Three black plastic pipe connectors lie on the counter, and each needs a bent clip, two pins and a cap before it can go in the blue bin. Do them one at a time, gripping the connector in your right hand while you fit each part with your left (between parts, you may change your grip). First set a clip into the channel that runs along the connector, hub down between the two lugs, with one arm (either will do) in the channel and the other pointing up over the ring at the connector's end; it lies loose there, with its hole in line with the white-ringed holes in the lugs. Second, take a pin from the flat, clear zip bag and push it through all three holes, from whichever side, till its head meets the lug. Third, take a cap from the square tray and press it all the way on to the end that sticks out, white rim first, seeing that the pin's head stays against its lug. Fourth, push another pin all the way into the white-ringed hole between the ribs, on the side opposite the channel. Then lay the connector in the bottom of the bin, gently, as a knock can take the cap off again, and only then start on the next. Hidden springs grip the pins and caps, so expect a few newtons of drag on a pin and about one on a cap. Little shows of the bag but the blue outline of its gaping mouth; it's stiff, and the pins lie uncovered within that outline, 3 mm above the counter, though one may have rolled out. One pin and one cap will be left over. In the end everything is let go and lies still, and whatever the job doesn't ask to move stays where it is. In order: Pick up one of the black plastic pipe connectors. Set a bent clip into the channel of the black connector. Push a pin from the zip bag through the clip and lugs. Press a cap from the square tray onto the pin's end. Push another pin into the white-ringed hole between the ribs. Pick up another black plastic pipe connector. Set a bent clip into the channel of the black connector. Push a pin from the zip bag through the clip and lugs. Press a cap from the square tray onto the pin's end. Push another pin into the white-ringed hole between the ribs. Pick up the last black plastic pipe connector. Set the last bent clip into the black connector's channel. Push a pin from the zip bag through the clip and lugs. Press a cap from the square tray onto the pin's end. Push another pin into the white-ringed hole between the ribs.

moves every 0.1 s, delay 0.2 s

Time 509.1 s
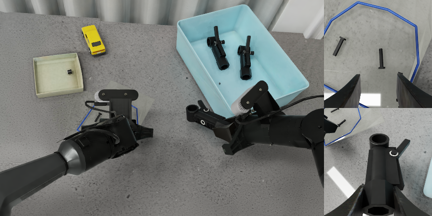C559 R550648328447576538570515570030 L492670336496588548600501506037

L499491511509502502500
L499490510508503504500
L498490510508503504500
L498490510507503504500
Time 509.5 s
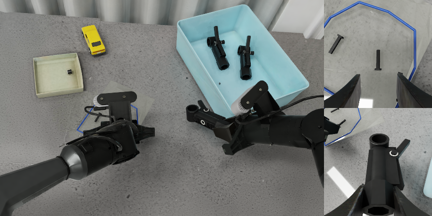C559 R550648328447576538570515570030 L493670336497586551599497511037

L498490510507503504500
L498490510507503504500
L498490510507503504500
L498490510507503504500
L498490510507503504500
L498490510507503504500
L498491509507503504500
